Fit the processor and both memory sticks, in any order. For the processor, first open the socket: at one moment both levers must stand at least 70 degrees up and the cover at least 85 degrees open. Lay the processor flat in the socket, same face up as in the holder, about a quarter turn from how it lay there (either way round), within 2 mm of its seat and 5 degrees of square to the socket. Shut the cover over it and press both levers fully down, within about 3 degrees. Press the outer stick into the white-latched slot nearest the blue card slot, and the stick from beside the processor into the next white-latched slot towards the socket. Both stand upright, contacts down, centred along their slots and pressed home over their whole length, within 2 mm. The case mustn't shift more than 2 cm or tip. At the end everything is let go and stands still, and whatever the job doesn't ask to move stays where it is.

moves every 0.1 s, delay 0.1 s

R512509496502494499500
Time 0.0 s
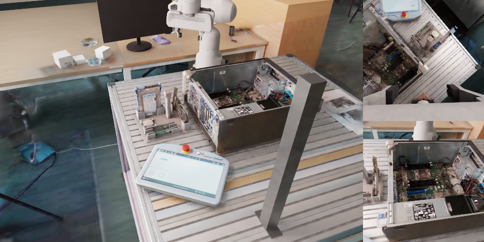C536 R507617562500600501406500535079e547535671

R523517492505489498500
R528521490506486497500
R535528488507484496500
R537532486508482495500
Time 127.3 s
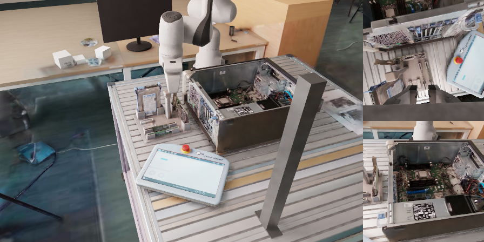C536 R485647504495600501517501402018e522539601

R463519468501485495500
R471528472501488495500
R478536476500491495500
R485538479500494496500
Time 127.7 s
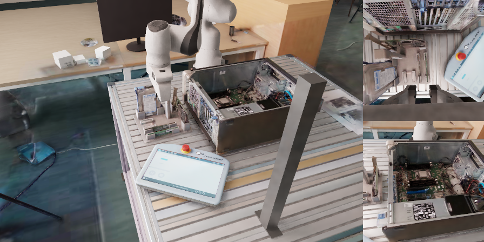C536 R475654498496600501532502405021e516545594

R491529482499496496500
R495524484498498497500
R497518486498499497500
R498515488498500497500
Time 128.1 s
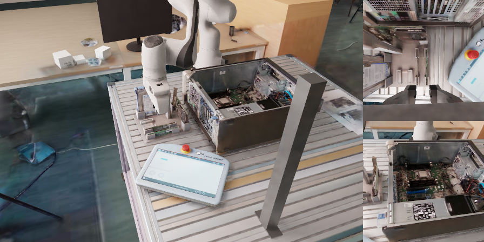C536 R472666496497600502537503407021e512551587

R498512489498501497500
R498510489498501498500
R497507489498501498500
R497506490498501498500
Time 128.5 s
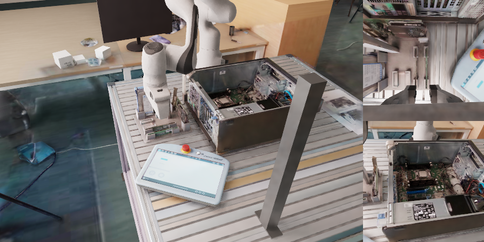C536 R472671496498600502538503407021e511554585

R497505490498501498500
R498505490498501498500
R497505490
R497502490
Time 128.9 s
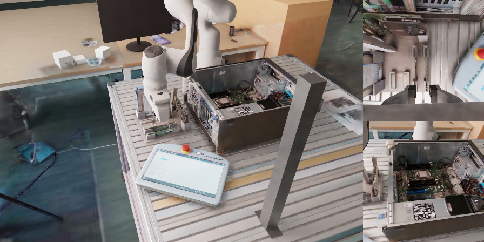C536 R473675496498600502538502407021e511556584

R497499490
R497496490
R497495490
R497495492
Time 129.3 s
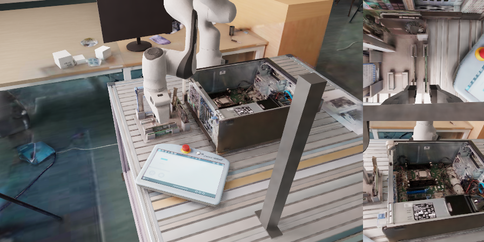C536 R472676495498600501538502407021e510557583

R498497495
R500499498
hold
R503500501
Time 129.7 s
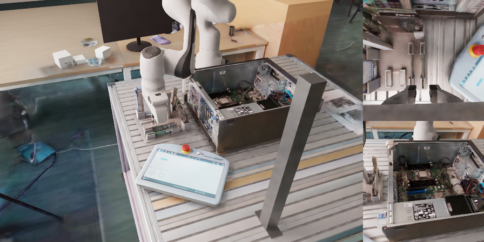C536 R471675493499600499537500407021e509557583

R502500502
R501499502
hold
hold
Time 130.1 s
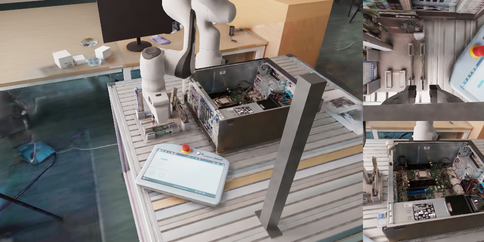C536 R472675493500600500537500407021e509557583

R507512503
R514524505
R515525505
R517530505
R515529505
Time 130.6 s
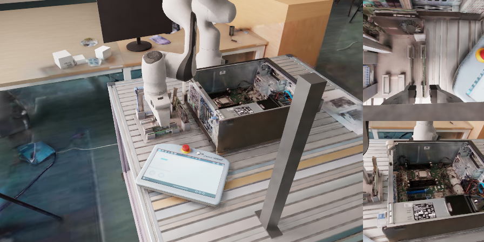C536 R474680494501600502538501407021e508559582

R513524504
R510522503498502502500
R507519502498502502500
R505514501498502502500
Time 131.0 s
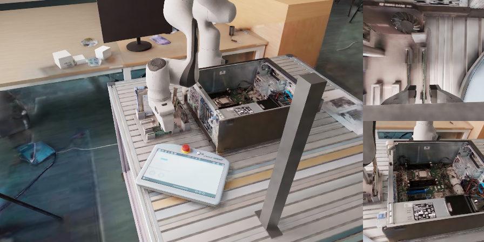C536 R477687496502600502539501408021e508562580

R503513500498502503500
R503512500498502503500
R502511499498502503500
R502511499498501503500
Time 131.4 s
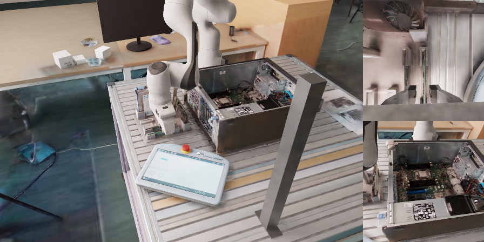C536 R478690496502600502538501408021e508563579

R501511499498501503500
R501509498498501503500
R500509498498501503500
R500508497498501503500
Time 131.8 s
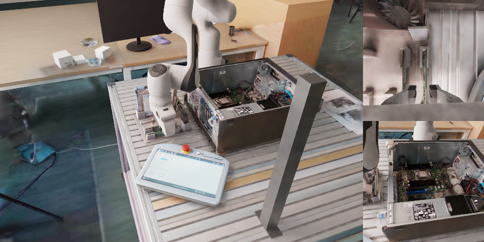C536 R479693496502600502538501408021e507565578

R500507497498501503500
R499505497498501503500
R499503497498501503500
R499502496498501503500
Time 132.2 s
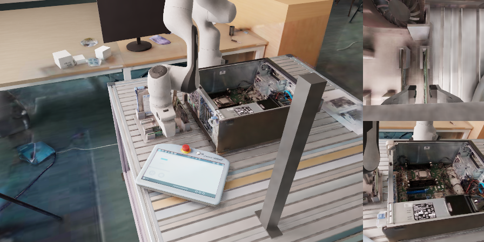C536 R479694497502600502538501408021e507565577

R499502496498501503500
R499502497498501503500
R500503498498501503500
R500502499
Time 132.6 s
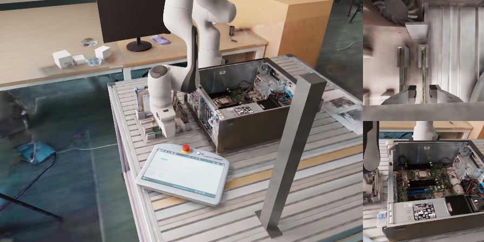C536 R478694496501600501538500407021e507566577

hold
R499500502
R499499503
R499499503
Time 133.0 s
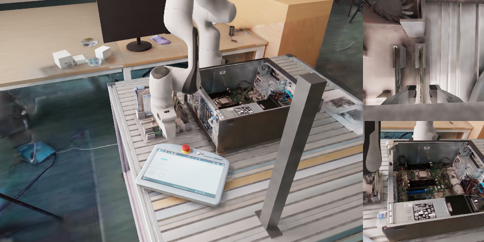C536 R479695495500600500537500407021e507566577

R500499503
R501499502
R501499502
R501498501
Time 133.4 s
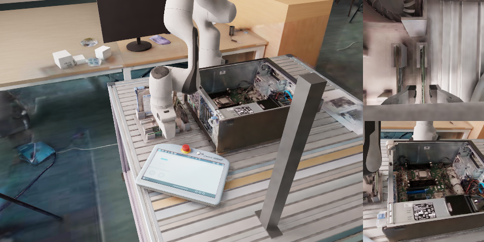C536 R478695496500600500537500407021e507566577

R500498501
R500498501
R500498501
R500498501500500500478
R500498501500500500478
R500498501500500500490
hold
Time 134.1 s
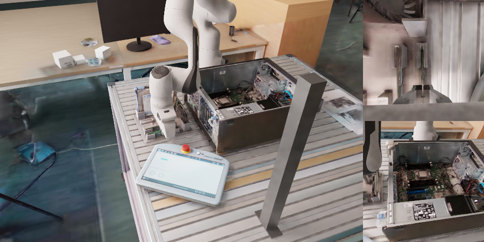C536 R478695496500600500537500407001e508566577

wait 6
R500498500
R500497500
R500494500
R501493501
R501491501
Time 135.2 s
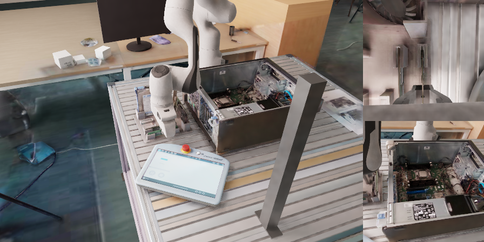C536 R478694496499600499537500407001e508565577

R501489502
R501487502
R501486502
R502485502
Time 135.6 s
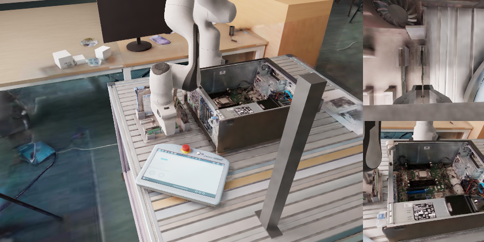C536 R478691496499600499537499407001e508563578

R502484502
R502482502
R502480502
R502476502503500498499
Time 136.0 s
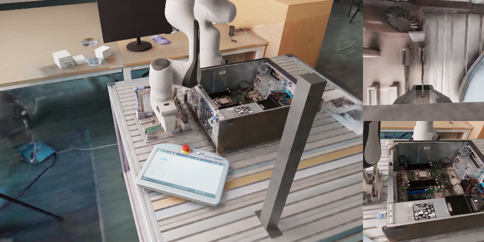C536 R478687495498600498537499407001e509561580

R502473502503500498499
R503479502502500498499
R503486502
R504495503
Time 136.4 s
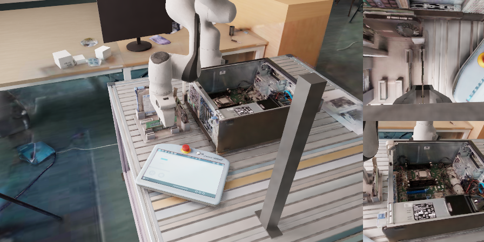C536 R477680495498600499537500407001e510557582

R504499503502500498499
R504501502502500497499
R504500501502500498499
R503500500
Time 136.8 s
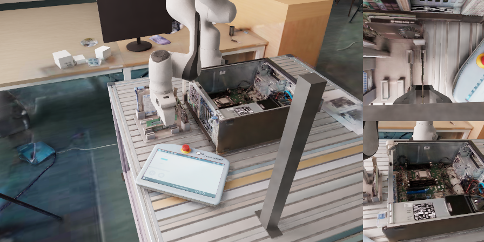C536 R478679496498600499537500407001e511556583

hold
hold
R499499498
R499499498
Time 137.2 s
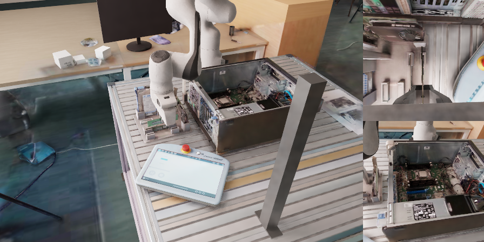C536 R479679496499600500538501407001e510556583

R499500498
hold
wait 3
R500478499
R500455499
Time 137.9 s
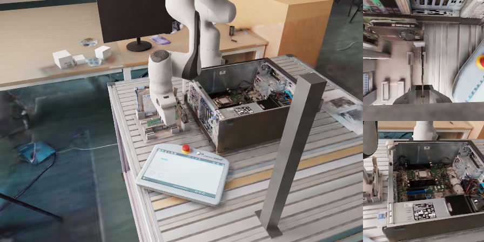C536 R478679496499600500537501407001e510556584

R504433502
R509420506
R523422515
R535430524499501499499
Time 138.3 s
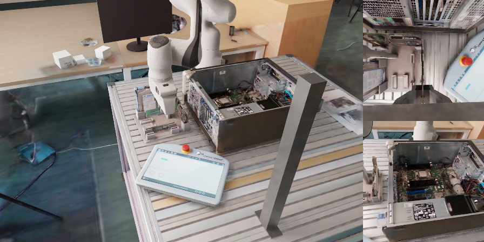C536 R479662494499600501538501407001e513549590

R545452531
R548470534
R548482536500502499499
R536492529
